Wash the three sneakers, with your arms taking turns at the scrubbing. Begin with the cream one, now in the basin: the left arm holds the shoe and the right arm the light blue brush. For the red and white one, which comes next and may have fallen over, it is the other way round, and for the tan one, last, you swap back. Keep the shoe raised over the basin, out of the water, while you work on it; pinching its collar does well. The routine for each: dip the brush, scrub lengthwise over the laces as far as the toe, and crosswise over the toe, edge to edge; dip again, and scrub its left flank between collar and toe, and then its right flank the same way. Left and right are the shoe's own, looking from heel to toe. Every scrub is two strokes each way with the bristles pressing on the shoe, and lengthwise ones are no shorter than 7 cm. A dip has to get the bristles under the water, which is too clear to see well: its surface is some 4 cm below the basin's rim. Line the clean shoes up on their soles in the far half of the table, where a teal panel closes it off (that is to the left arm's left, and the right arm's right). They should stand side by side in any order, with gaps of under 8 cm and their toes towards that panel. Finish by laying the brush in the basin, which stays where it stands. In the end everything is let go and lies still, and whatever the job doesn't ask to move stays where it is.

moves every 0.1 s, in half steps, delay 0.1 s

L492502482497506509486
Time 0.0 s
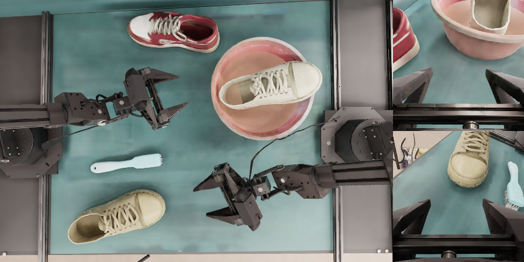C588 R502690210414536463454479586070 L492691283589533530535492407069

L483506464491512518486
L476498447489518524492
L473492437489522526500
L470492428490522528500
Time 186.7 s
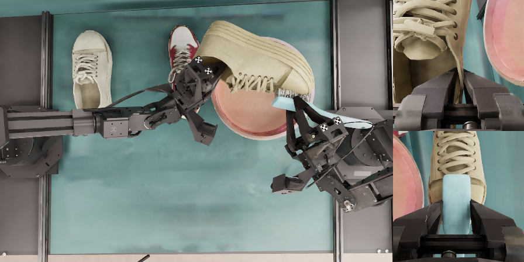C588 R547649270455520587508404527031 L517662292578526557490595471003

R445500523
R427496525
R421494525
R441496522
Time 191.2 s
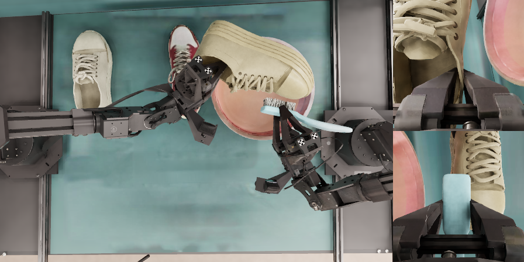C588 R544662268456504590504400507031 L517662292578526557490595471003

R518498534495496502490
R509482522489498502490
R502466507484500503490
R499452504480500503490 L503500492
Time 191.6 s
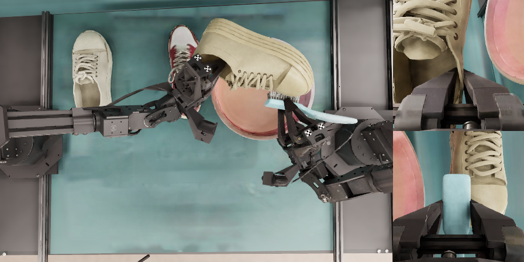C588 R546661272453507588505401510031 L517662293578526558490595471003

R499442504476500508490 L503500491
R500434511473500510490 L503502491
R503434516473502510490 L504502489
R503436520474502508490 L504500489
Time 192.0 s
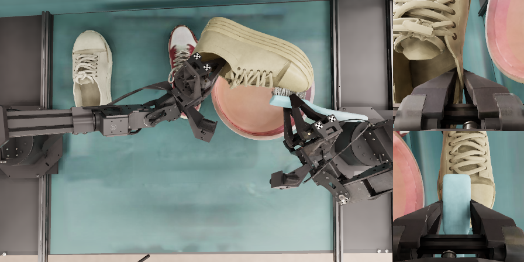C588 R547652272452519586506403525031 L516662294577526558491595470003

R505440523474500508490 L503502491
R509446529476500508490 L503502491
R510450531478502509490 L503500491
R503466520488504504490 L503500491
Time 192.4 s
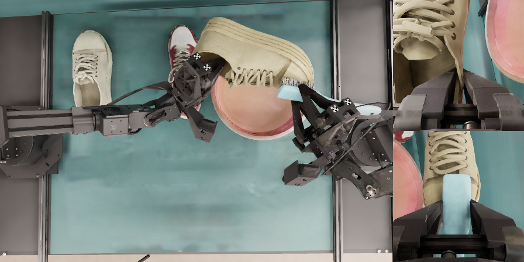C588 R548645275451529582508408538031 L516662294577526558491595470003

R497480508 L503502492
R490502492508502501490 L503500492
R485514482515502499490 L503502492
R482530479522500497490 L503502492
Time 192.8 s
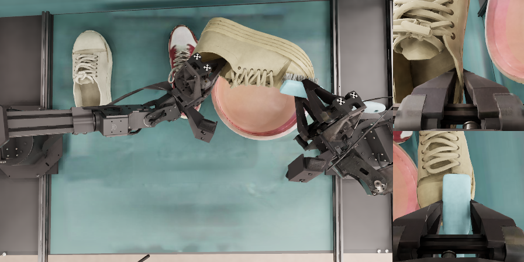C588 R549642277452531582511409541031 L516662294577526558490595470003

R484544479525500494490
R489554483528500493490
R490560486529502491490 L502494501
R494564492526502492490 L501492503
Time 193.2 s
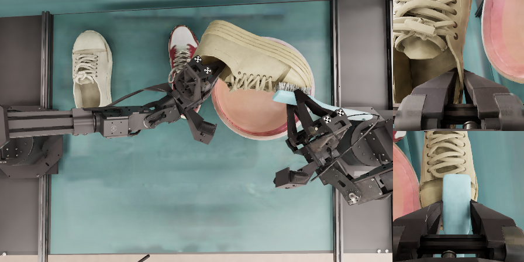C588 R546649273452518586510404526031 L516664293577527557488595471003

R501566498525502490490 L503488499
R507562509522504491490 L502490501
R512562519522506491490 L502490501
R510538514511504493490 L503492499
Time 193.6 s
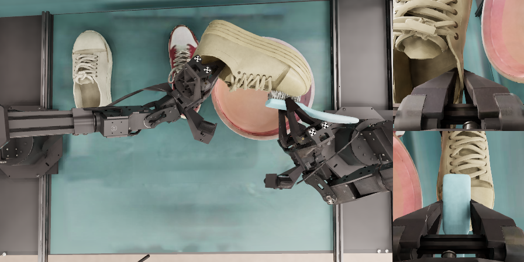C588 R545658271451506587508401511031 L516664293577527558489595471003

R507514509500506494490 L503492499
R504486506491506497490 L503494499
R501468503483504500490
R499452504477504505490
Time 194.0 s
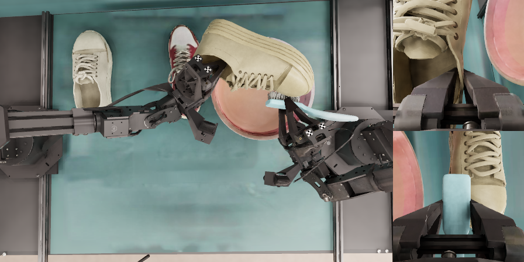C588 R546660272452507588504401510031 L517662293578525557491595470003

R499444508476502506490 L497506503
R500438513474502508490 L495510502
R500432517473502510490 L496518505502500507497
R505430523473502511490 L496518505502500507497
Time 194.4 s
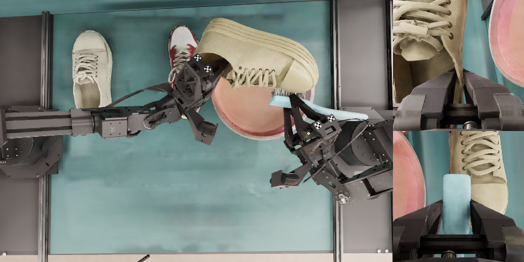C588 R547653272452520586504403525031 L517660293578524557493595470004

R505430527474502512490 L497518503
R509442533476502508490 L497516501
R511448534478504507490 L497514501
R505464521489504507490 L500512500
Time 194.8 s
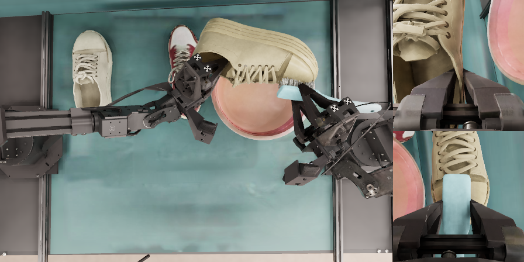C588 R548644276450531581507408539031 L517661293578525558491595471004

R497480508498504506490 L501506498
R490502492508502501490 L501504498
R483514481515502499490
R482530479522502497490
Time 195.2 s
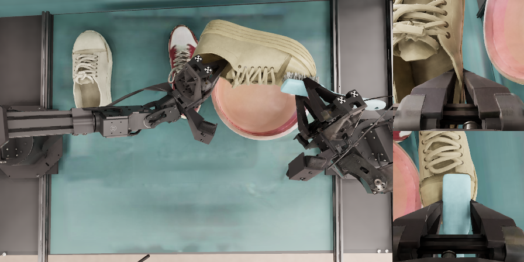C588 R549642278452532582510410542031 L517662293578526557489595471004

R483544477525500496490 L499494502
R486552480526498492490 L500490506
R489556483529500491490 L500488506
R494560492526500492490 L501488503
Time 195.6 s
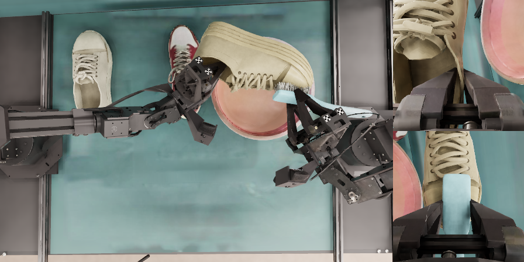C588 R547648274453521586510405529031 L517664292578527557488595471004

R499562497526502492490 L500490500
R506560508524502492490 L502490501
R512558515522504491490 L503490499
R511542517513504492490 L503490499
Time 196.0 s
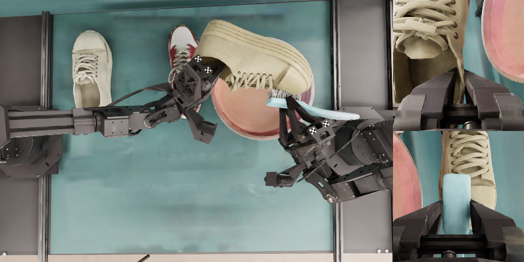C588 R546658272452507587508401513031 L516664293577527558488595472003

R506530506508506494490 L503490497
R498518495508506496490 L501492496
R494508487505504498490 L501494498
R488498481 L499494504
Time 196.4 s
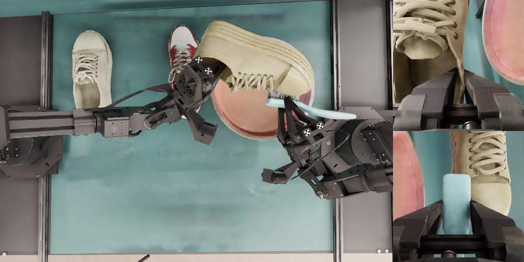C588 R547664273453503588505400506031 L517663293578526557489595471003

R486494480 L497496508
R486492480 L496498511
R486492480 L493500513
R486492480 L493498514
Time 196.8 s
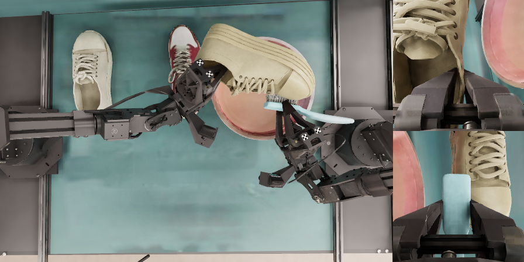C588 R546663271455502589505400505031 L518663291579526556489595471003

R487492478 L495498515
R488494481 L496500511
R492496487 L496500511
R493498491 L497500509
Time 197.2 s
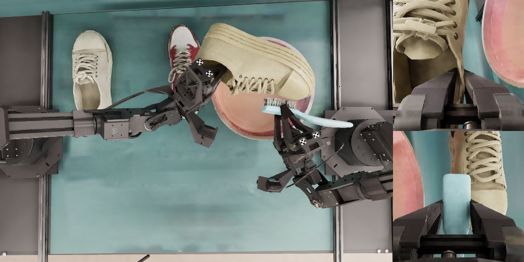C588 R545662268455502589505400505031 L517663291578526556489595471003

R494498494 L498500506
R494498494
R494498494
R494498494
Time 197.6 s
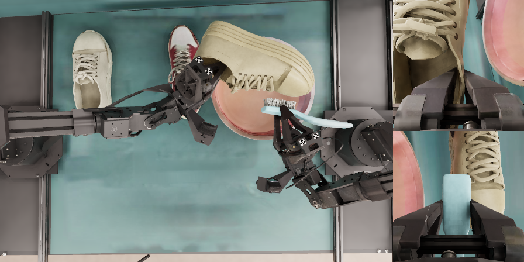C588 R544662268455502589505400505031 L517663292578526557489595471003

R498500495
R499500497
hold
hold
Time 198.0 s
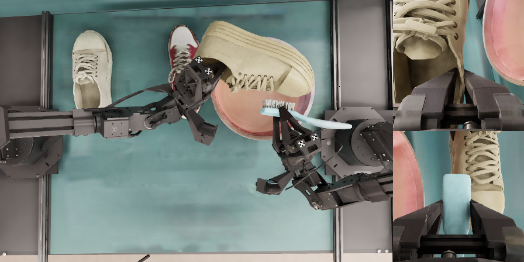C588 R544662267454502589505400505031 L517663292578526557489595471003

hold
R504508508484504497490 L495500502496496501497
R508518513469506493490 L487502506492490499497
R513522522458510492490 L483502507488488498497
R516524527456512493490 L481502506487486500497
R519524530454512492490 L477510498485486501497
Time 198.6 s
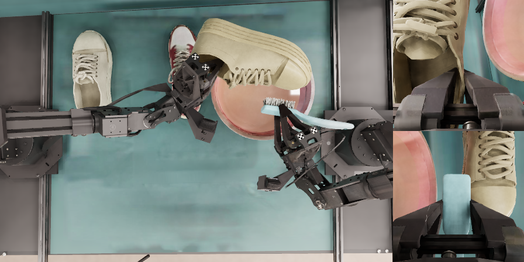C588 R545665269458520589500402521031 L515663294574529561491594466003

R521524531454512492490 L475512493485488501497
R523522531453512494490 L474514484484490503497
R525520532453512494490 L469524479483492507497
R523518531453512496490 L465532473482492508497
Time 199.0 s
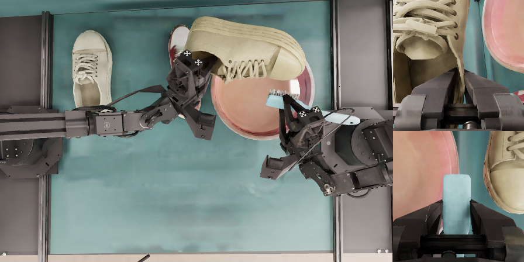C588 R549670275466546582495412547031 L510663295569534564495591458003

R523518531453512496490 L464538470483494511497
R518516534454512498490 L464540464483498513497
R513514534453512500490 L464542458483500513497
R506514536454514503490 L467546450482504515497
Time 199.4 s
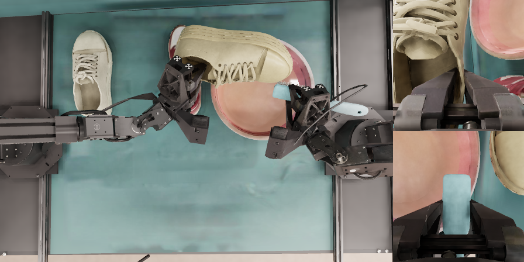C588 R553673280474566571495426567031 L505665292564541564494586450003

R500512536456514505490 L470548442484506515497
R494512536457514508490 L473550437484508515497
R488512538459516509490 L474548436484510515497
R484518539461516509490 L479546435484510515497
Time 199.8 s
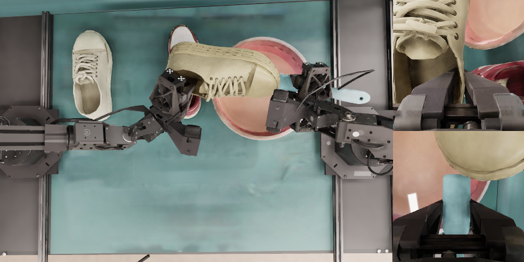C588 R555677287481584550501449586031 L499670282562553558488580441003

R479524541461514509490 L481544434482512515497
R471530539461514507490 L489536435483512513497
R465534539463514508490 L495530437483512513497
R460540535466514507490 L508524441483512511497
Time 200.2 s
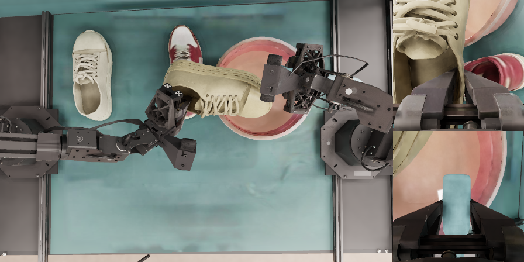C588 R554682293483593532507468595031 L497674274561561551482573435003

R457546531466512507490 L519514445485510507497
R455546526468512506490 L538504454483508505497
R455548524471512504490 L548504455483508505497
R457546519477510505490 L560510462483506507497
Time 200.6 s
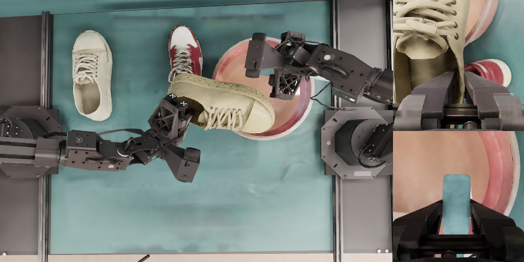C588 R547692298485598511514492599031 L499673265560568542476565428003

R462542516482508504490 L568514465485504507497
R474532514490506505490 L577514470485504507497
R483524511496504505490 L580510473485504507497
R490510509500504506490 L583510476483504507497
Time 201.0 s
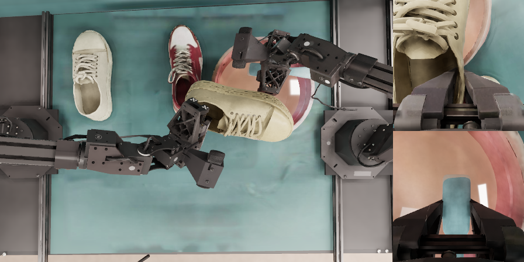C588 R543700299486599500516502599031 L510671261558573535473558423003

R493500508502502505490 L583508481483502505497
R495484509502502505490 L555512490488500504497
R497472508 L527516495490500503497
R498460506495506509490 L511518498493498502497
